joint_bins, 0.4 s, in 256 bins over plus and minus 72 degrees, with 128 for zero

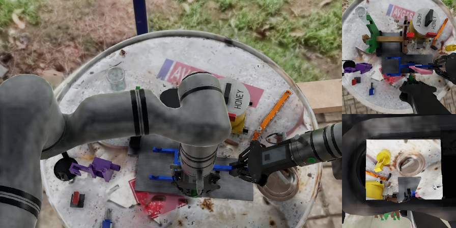R joints 35 98 -81 -75 -101 -93 -72, 352 -87 61, 3 71 -71, -100 4 0, 8. L joints -92 -94 136 74 92 87 99, 301 -5 66, 1 -1 -100, -5 -100 1, 14. Camera 12 29 846, 51 2 -86, 4 -100 0

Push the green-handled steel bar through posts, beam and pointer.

128 128 128 128 128 128 128 0 127 128 128 122 128 128 133 0
